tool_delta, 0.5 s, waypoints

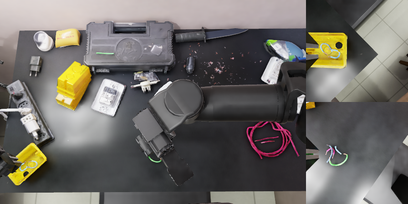R 3 764 96, 0 100 -1, -82 -1 -57, 2. L -401 763 42, 0 100 0, -71 0 70, 11. Camera 862, 0 96 28, 100 0 0

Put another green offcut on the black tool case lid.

R412466491501499500498 L500500500500500500501
